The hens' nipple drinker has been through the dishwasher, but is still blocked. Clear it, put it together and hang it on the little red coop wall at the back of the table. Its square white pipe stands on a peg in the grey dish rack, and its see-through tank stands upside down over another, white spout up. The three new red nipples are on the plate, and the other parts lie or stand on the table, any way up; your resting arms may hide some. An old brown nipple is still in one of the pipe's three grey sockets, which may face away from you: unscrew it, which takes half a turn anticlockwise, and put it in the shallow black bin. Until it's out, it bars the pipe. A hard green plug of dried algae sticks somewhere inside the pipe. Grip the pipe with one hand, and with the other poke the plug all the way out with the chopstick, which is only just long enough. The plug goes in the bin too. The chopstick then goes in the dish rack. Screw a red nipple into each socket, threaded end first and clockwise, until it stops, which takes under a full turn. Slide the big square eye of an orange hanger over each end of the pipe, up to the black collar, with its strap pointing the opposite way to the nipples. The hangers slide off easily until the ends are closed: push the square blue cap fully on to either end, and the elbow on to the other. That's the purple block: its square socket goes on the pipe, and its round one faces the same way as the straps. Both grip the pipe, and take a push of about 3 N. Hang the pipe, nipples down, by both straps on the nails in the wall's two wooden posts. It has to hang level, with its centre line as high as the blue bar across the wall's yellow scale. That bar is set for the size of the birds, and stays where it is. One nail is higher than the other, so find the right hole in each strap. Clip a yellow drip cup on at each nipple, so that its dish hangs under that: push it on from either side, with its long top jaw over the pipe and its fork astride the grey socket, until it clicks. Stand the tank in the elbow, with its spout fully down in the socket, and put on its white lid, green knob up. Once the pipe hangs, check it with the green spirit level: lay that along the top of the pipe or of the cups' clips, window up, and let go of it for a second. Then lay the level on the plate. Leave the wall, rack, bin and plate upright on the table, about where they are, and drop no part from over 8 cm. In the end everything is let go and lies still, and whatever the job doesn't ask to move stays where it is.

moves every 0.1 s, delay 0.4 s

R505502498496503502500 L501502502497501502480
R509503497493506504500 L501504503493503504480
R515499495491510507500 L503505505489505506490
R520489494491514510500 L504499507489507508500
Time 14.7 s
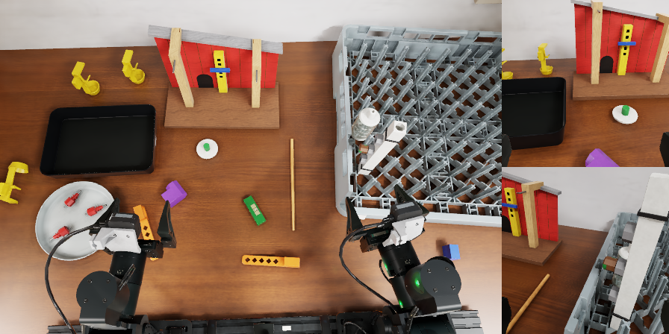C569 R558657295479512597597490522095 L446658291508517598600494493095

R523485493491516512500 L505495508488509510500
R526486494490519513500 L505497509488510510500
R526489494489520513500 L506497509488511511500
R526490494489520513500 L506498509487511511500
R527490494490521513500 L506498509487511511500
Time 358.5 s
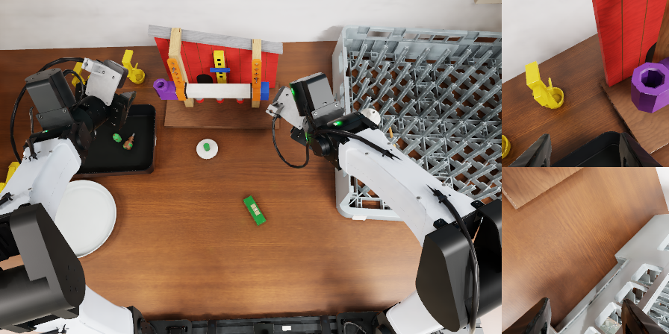C569 R537668343508580559548445569046 L427661358525559577591513461045

R525480503494497512500 L490512524492490498500
R526489501491496512500 L489512525491489498500
R524495503492496510500 L490511524493490498500
R522500504493496509500 L491511523494491498500
R517500502494495509500 L492512520494492498500
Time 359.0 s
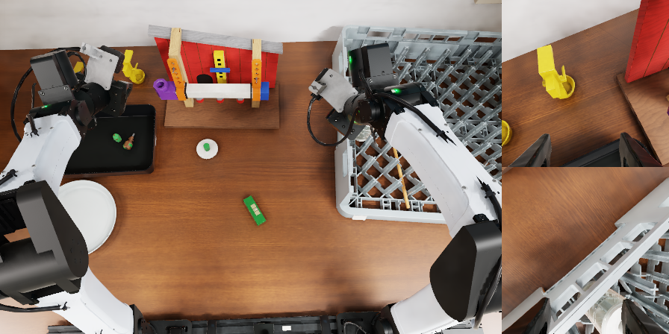C569 R551662343498589546560464572046 L423665365518568571595506470045

R517499503495495508500 L492511520494492498500
R515498503496495507500 L494511518495493498500
R507497503499495504500 L496509515497495499500
R505497503500495504500 L498508513497496499500
R505496502499495503500 L498508512497496499500
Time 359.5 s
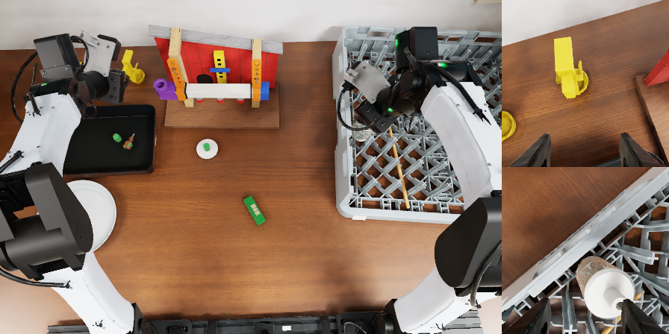C569 R564664343487594532566484573046 L419668370512575565598501480045

R507497502499496503500 L498508513498497499500
R508498502500496502500 L498510512498497499500
R507497502500496502500 L499510511498497499500
R507497502500496502500 L499510511497497499500
R506497502500496502500 L499510511498497499500
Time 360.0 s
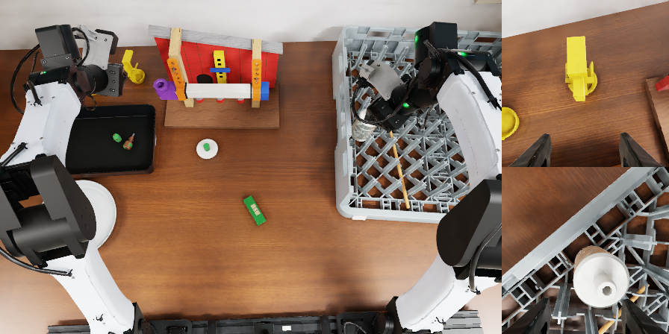C569 R568665343482595526567493574046 L418669373510578562599500485045

R503497502501496501500 L500509511
R501495502502496501500 L501509509
R499495502502496500500 L501508508
R499495502502496500500 L501507508
R500496501502496500500 L502507508
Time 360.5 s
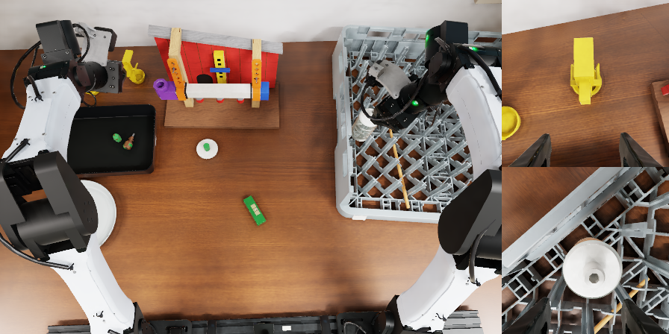C569 R571666343479595522567497574046 L417670374509579561599499488045

R500496501502496500500 L502507506
R500496501502497500500 L501504504
R500496501 L500500502
R500498500 L499498501
R500498500
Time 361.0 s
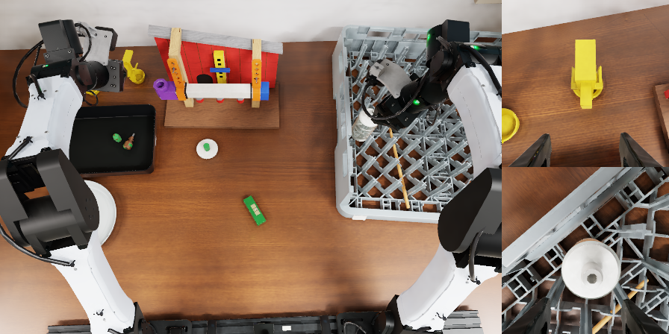C569 R571666344478595522565497576046 L417672376508579560599498489045

R500498500
hold
hold
R500498500
hold
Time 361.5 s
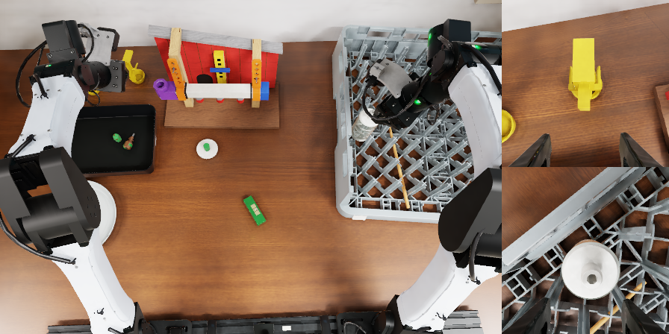C569 R571666344478595523564497577046 L417672376508579560599498489045

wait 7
L502504505
L505509510500501499500
L506516515
L508524514
L509524510498501498500
L506520508
L503515508
L502513509
L503514506
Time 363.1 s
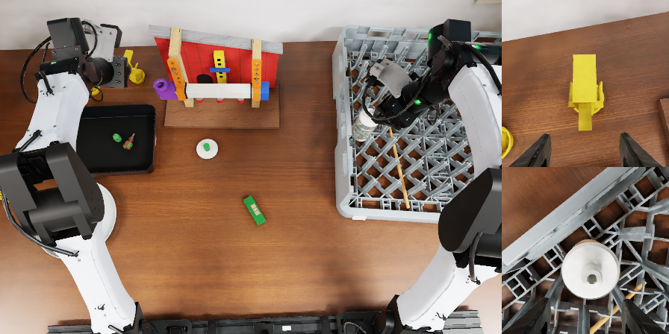C569 R571666344478595523564497577046 L418676381509579561599498488045

L501514504
L500514504
L498513504
L497513503498500499500
L498511501
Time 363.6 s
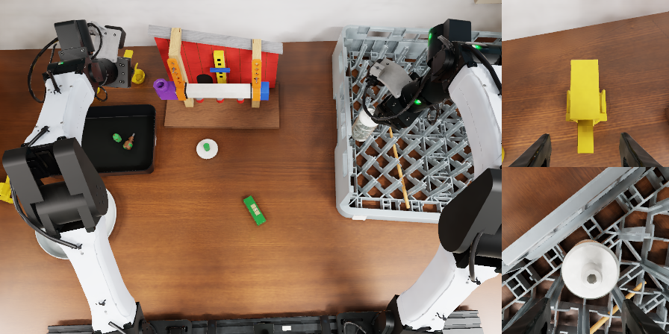C569 R571665344478595523564496577046 L418679384509578561599498488045

L500510500
L502509498
L502510498
L502511497497500498500
L502511497497500498500
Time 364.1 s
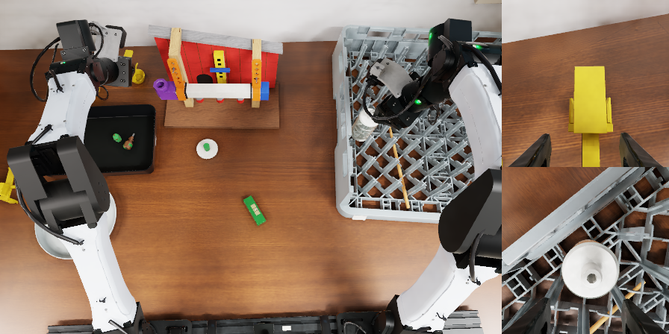C569 R571665344478595523564496577046 L417680386509578562599498488045

L502509497
L502506499
L501502500
hold
hold
hold
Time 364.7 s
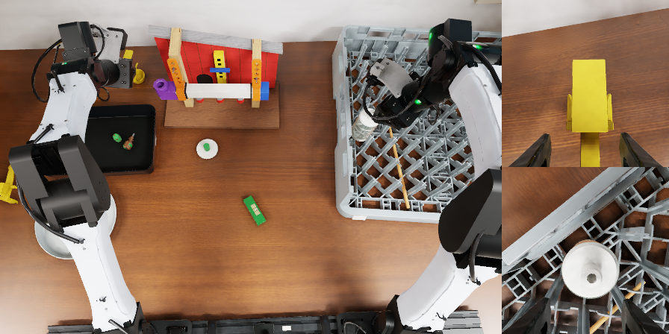C569 R571665344478595523564496577046 L417682385509579560599497488045

hold
hold
L500500500501500500460
L500500500500500500460
L500500499500500500479
L500500500500500500491
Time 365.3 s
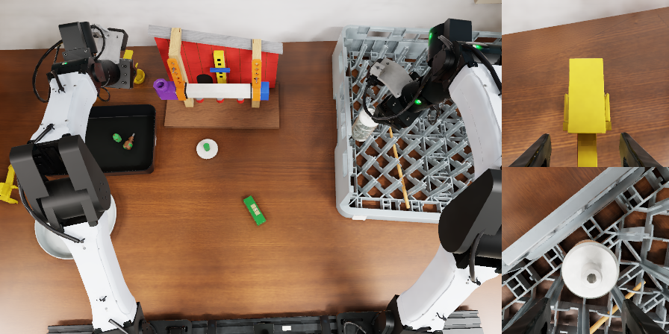C569 R571665344478595523564496577046 L418682385510579560599496488045

L500500499500500500491
L500500500500500500491
L504489496
L507477492
L510467482
L510458473
L510453474503500501491
L512451471505500502491
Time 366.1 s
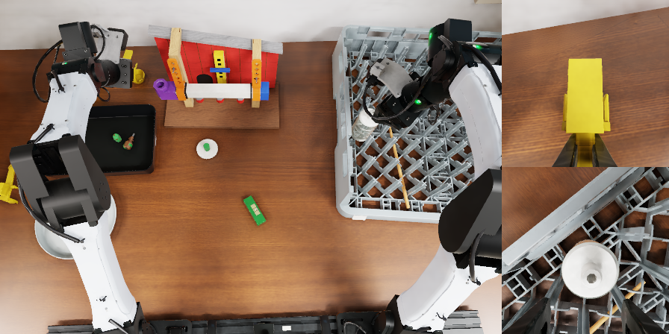C569 R571665344478595523564496577046 L418682385510580560599496488010

L514456466504499502491
L516460462503499502491
L511467474503499502491
L510467474504499502491
L510470469503498502491
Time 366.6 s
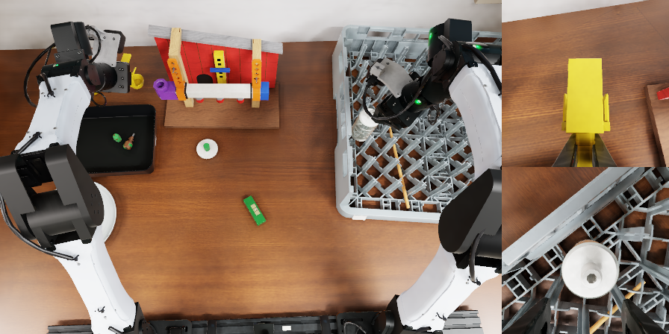C569 R571665344478595523564496577046 L422673373511581558599494489010

L513468462502498502491
L510469473504498503491
L514470473504498502491
L518476469502498502491
L522478465502498502491
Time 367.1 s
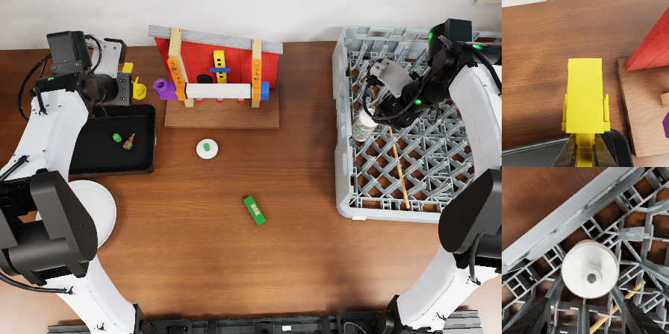C569 R571665344478595523564496577046 L427666361511581558599494489010

L527477467502497502491
L530479468502496502491
L532484469502496502491
L519490476501496502491
L518491477501495502491
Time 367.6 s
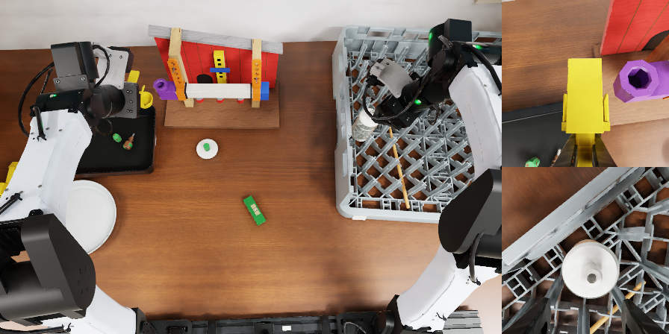C569 R571665344478595523564496577046 L435659350511580559599495489010

L521491475501494502491
L529490470501495501491
L521489477502495501491
L518489477502494501491
L520492475501494502491
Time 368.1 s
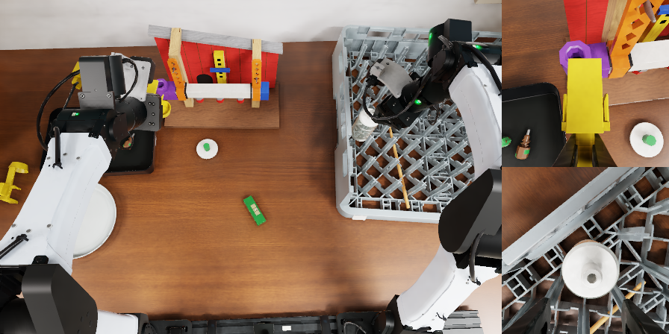C569 R571665344478595523564496577046 L448656342510580559599495491010

L528492470501495502491
L518491477502495502491
L518493480502493502491
L521497481501493502491
L525499480501493502491
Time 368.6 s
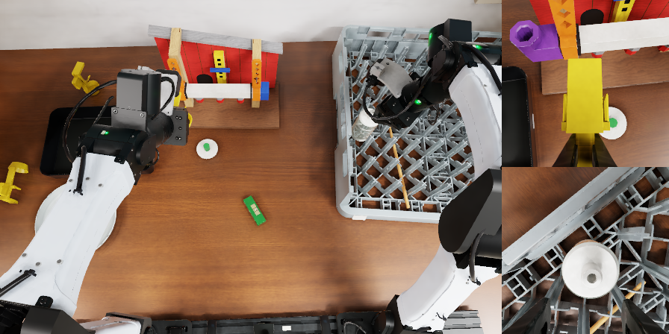C569 R571665344478595523564496577046 L462654333510580559599494491010

L524504490502493501491
L523510500502492501491
L519514505501493502491
L518521514500494503491
L518517522503494502491
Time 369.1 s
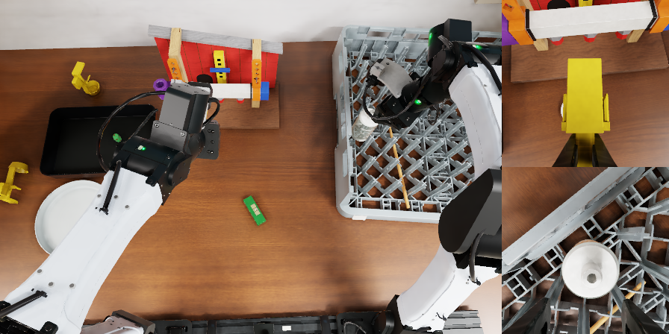C569 R571665344478595523564496577046 L476654327509580559600494492010

L521513528504495501491
L518511530504495501491
L515508530504496501491
L510505528504496501491
L506500519504497501491
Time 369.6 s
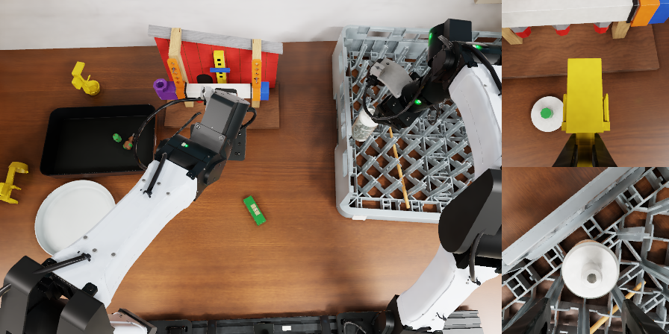C569 R571665344478595523564496577046 L486664332507581558600495496010

L502497518504498501491
L500495518504498502491
L499495519504498502491
L497497517503498502491
L497497515503498502491
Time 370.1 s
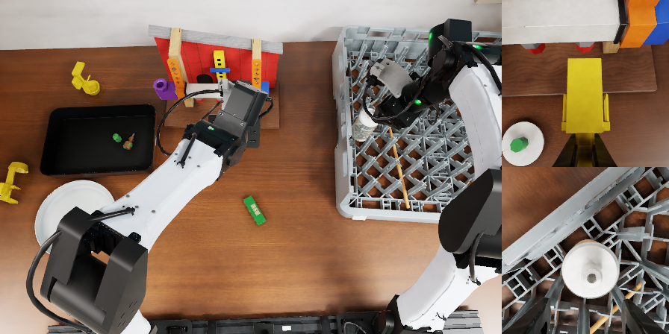C569 R571665344478595523564496577046 L491670340506581558600494499010

L495495513503498502491
L494495513503498502491
L493496513503498502491
L493497514503498502491
L493498513503498502491
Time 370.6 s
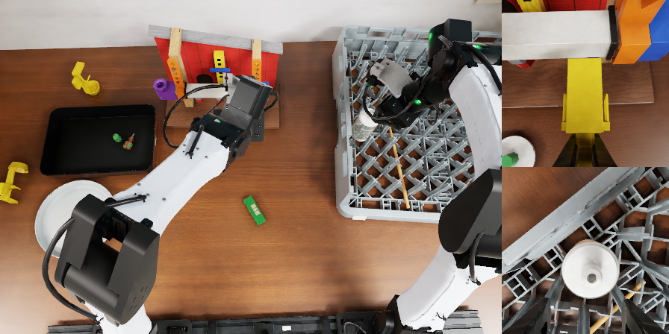C569 R571665344478595523564496577046 L493671344506581558600494499010

L493496511503499502491
L493494509503499502491
L494492508503499501491
L495492508503499501491
L495493508503499501491
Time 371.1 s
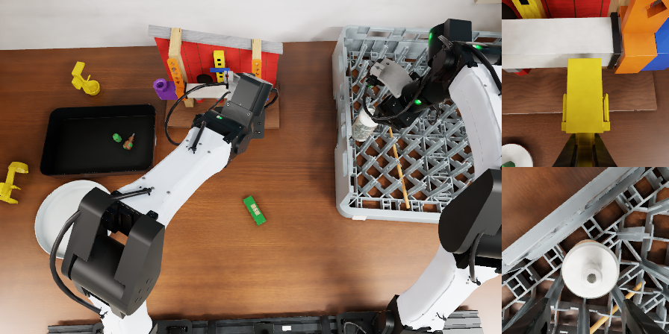C569 R571665344478595523564496577046 L493673347505581558600494499010

L494493508503499501491
L495495506503499502491
L496497503
L497498501
L498499501
hold
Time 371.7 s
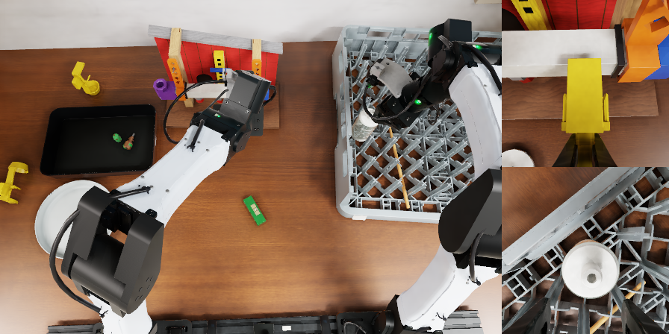C569 R571665344478595523564496577046 L492671348505580560600494500010

hold
hold
hold
hold
L502502500
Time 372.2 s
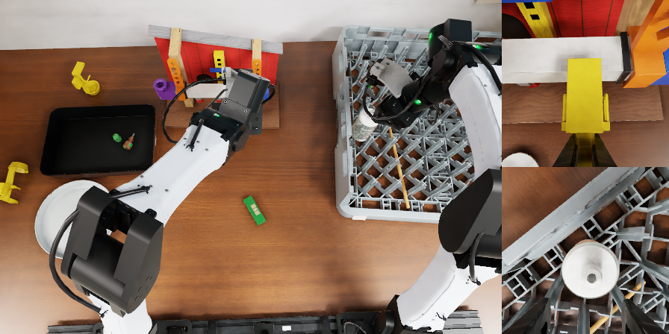C569 R571665344478595523564496577046 L491671349503579561600496500010

L503505500
L503508501
L503511501500500501491
L503511500
L502511498
L500509499499500501491
L499508501
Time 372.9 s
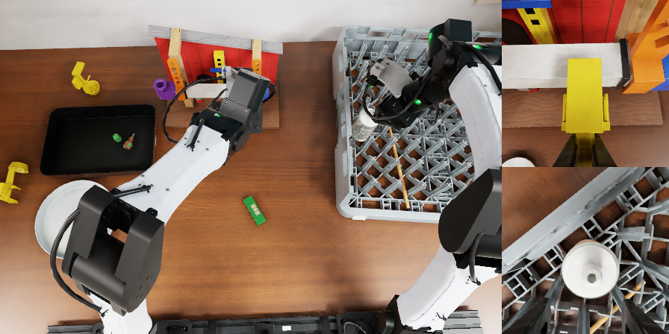C569 R571665344478595523564496577046 L491671350503578562600495500010

L499509502
L499509505
L499507507
L498506508
L498506506
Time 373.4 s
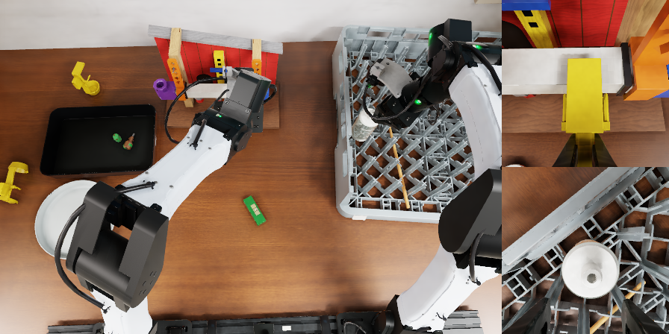C569 R571665344478595523564496577046 L491673351503578563600496501010

L498505506497500500491
L499504506496500500491
L499504505497500500491
L500503505497500499491
L500502506496500499491
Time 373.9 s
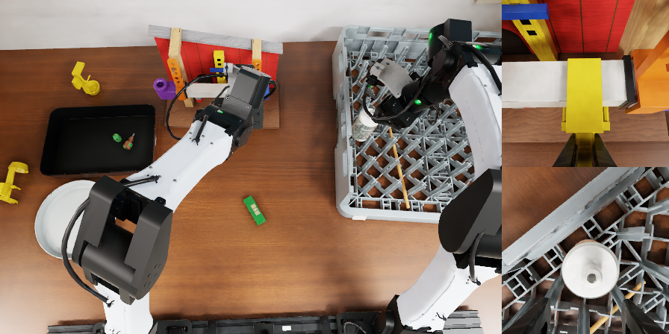C569 R571665344478595523564496577046 L491673354502577563600497501010

L500502506497500499491
L500502507
L500500500500500500491
hold
hold
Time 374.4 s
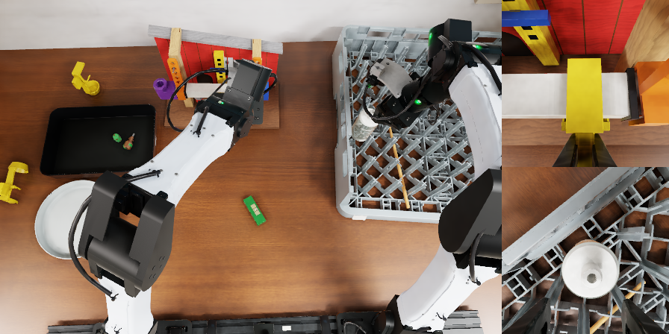C569 R571665344478595523564496577046 L491673356501580560600498501010

hold
L500500500500500500527
L500500500500500500527
L500501500500500500519
hold
L501498496
L503495493
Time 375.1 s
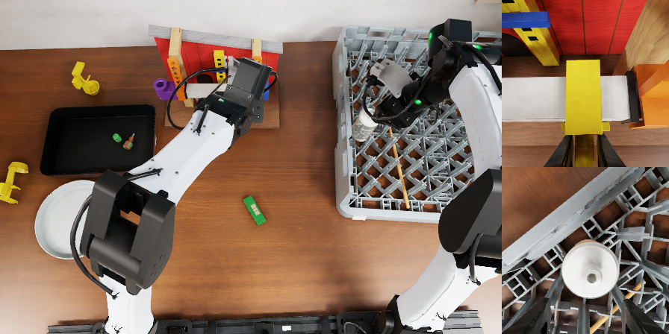C569 R571665344478595523564496577046 L491672356501580560600498502035

L503487486
L503479479
L494468475
L488459474
L475463481502501498509
L466473487501502498509
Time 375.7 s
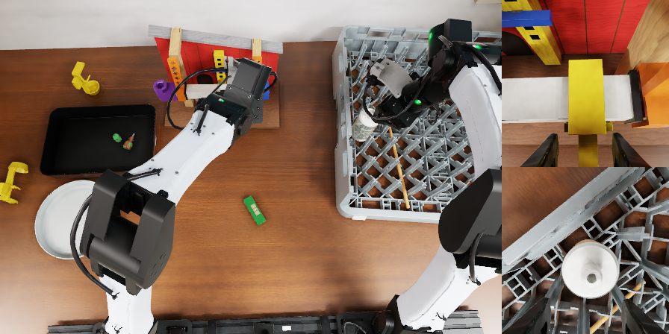C569 R571665344478595523564496577046 L490672355499581559600499502035

L468487491
L466495495498504500500
L468497497498506499500
L463496499499506499500
L475493499500505498500
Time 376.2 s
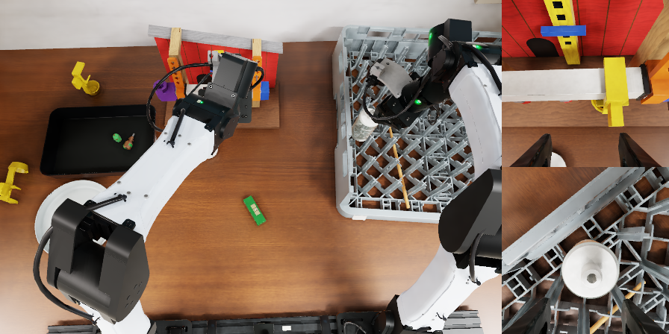C569 R571665344478595523564496577046 L481660350499579562600498503044

L477492498500506499500
L475493499500507498500
L465493501501507498500
L475492498501506498500
L478493498500507498500
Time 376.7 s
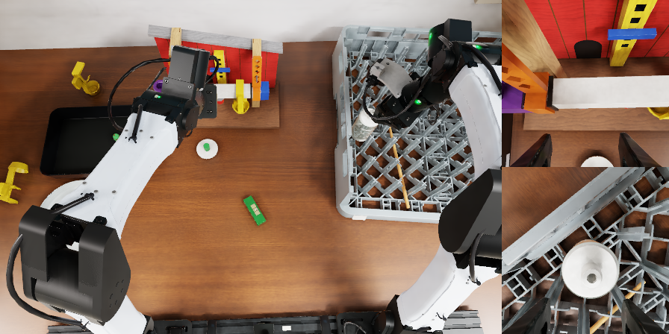C569 R571665344478595523564496577046 L467661352499580560600500501044

L477493499500507498500
L467493501500507498500
L477492500501505498500
L480493502501506498500
L478494505501507498500
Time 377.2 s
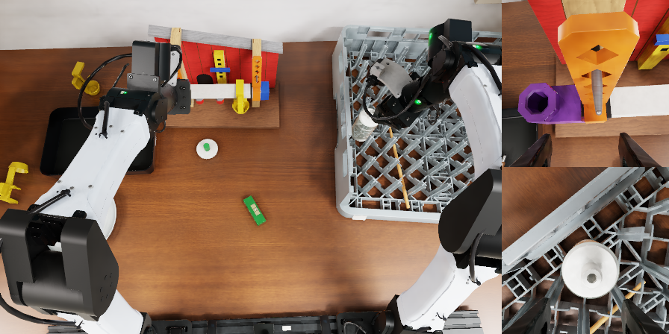C569 R571665344478595523564496577046 L452661355501580560600500498044

L468495508501507498500
L477498506500506498500
L480507505499507497500
L480511506498508497500
L470511508499507497500
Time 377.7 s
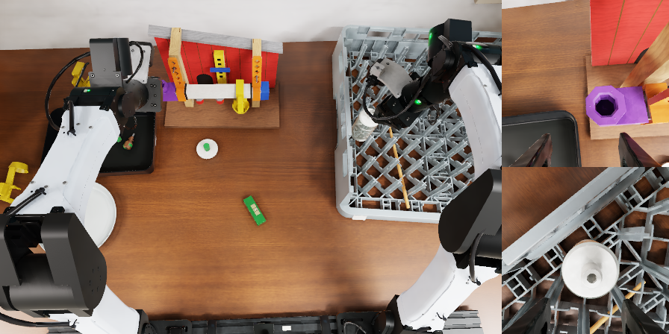C569 R571665344478595523564496577046 L437659357502579562600500497044

L479507506499506498500
L481507505499506498500
L479507507500507497500
L469510509500506497500
L478510505499505497500
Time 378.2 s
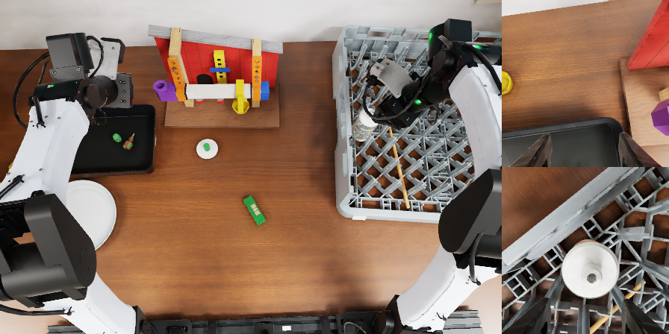C569 R571665344478595523564496577046 L423662359503580561600500494044

L481510505499506497500
L480508507500507497500
L470509510501507497500
L478509505500506497500
L480509505500506497500
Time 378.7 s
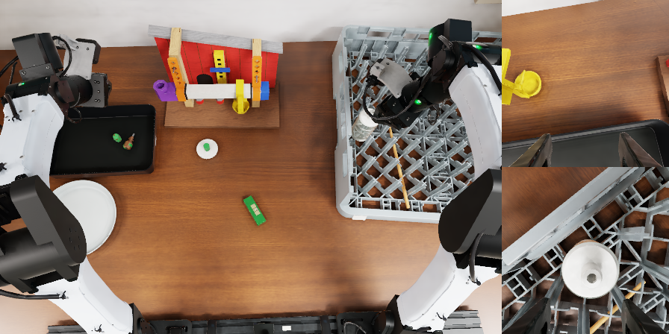C569 R571665344478595523564496577046 L411665362505580560600500492044

L483507507500507497500
L480506508501506497500
L481508505500505496500
L491507503500505496500
L495505504500505496500
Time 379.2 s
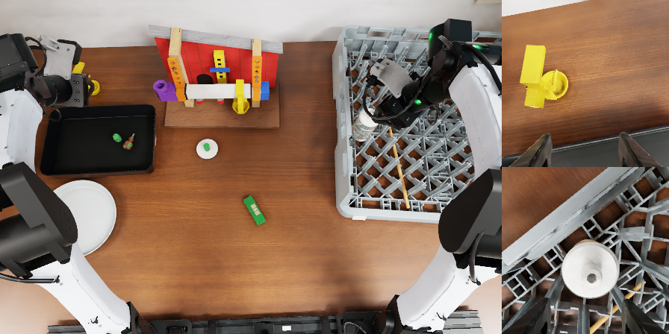C569 R571665344478595523564496577046 L398668365507580560599501488044

L497503504500505496500
L496504504501504497500
L495505502501503497500
L496505502500503496500
L497504503500503496500
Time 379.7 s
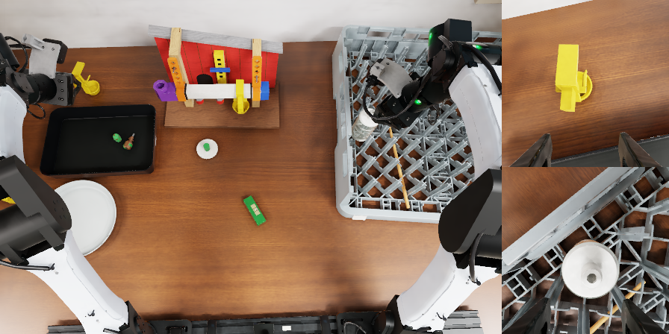C569 R571665344478595523564496577046 L390670367508580559599500486044

L497504502500503496500
L498505501500503496500
L501505501500503496500
L503504500500503496500
L505504500500502496500
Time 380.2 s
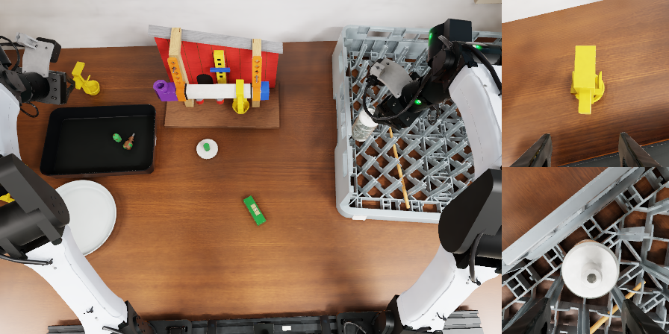C569 R571665344478595523564496577046 L386671367508580560599501485044

L505503500500502496500
L505503500500502496500
L505503500500502496500
L505503500500502496500
L503502500
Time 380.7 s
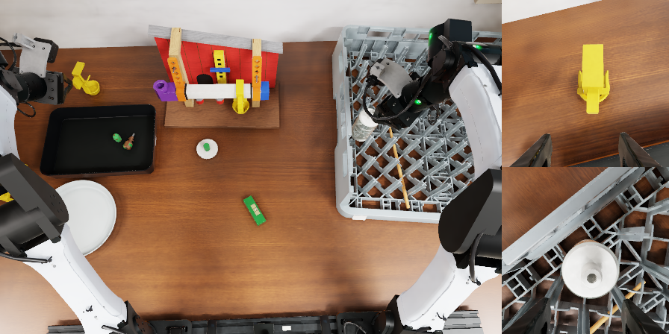C569 R571665344478595523564496577046 L385671368509580560599501484044

hold
hold
hold
hold
hold
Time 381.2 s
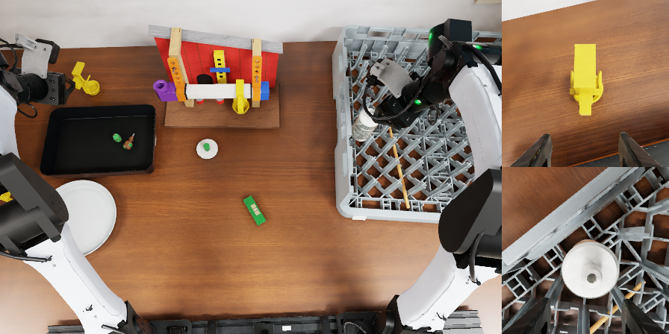C569 R571665344478595523564496577046 L387672368513579560598497482044

hold
L505508506
L509515511500501500500
L509516511
L508516512
L508513514
L509510515
L508510513500500500500
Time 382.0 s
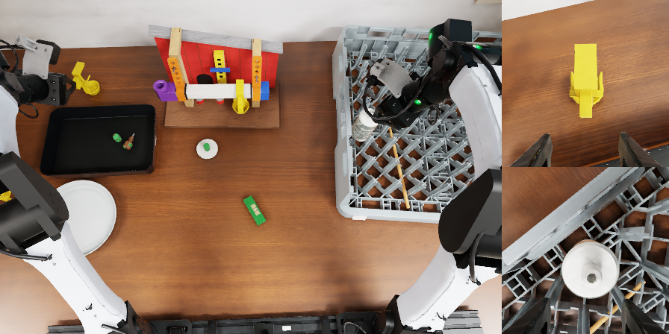C569 R571665344478595523564496577046 L386675369513579559598497482044

L507506511
L505505510
L506505509
L506507509
L506508509
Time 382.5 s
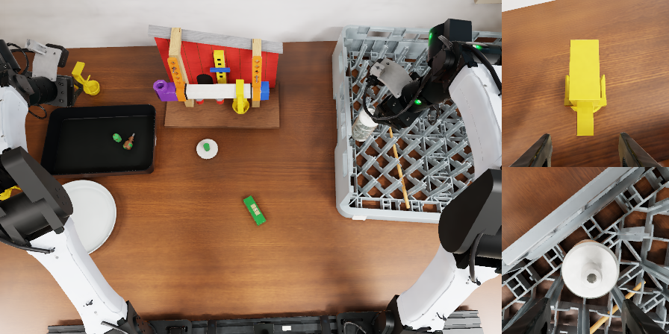C569 R571665344478595523564496577046 L387680372514579559598496482044

L506507508
L506504506
L507501505
L507500505
L507500505
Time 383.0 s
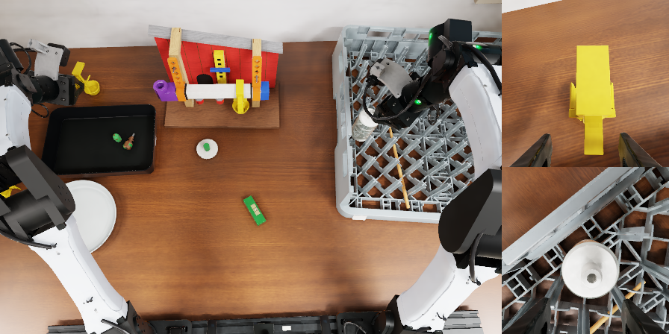C569 R571665344478595523564496577046 L386683374514579559598496482044

L506501504
L503502502
hold
L498501500
hold
